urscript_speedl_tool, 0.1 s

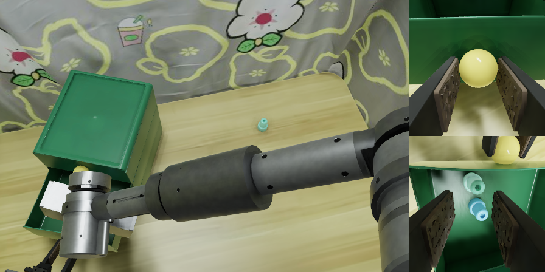R -220 728 186, -26 96 8, -94 -27 19, 31. L -280 779 143, 22 42 88, 97 -1 -23, 31. Camera 897, 0 89 46, 100 0 0

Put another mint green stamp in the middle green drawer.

speedl(in_tool([-0.111, -0.118, -0.092, 0.18, -0.14, -0.03]), a=5) # right
rq_move(124) # right
speedl(in_tool([0.000, 0.000, 0.000, 0.00, 0.00, 0.00]), a=5) # left
rq_move(189) # left
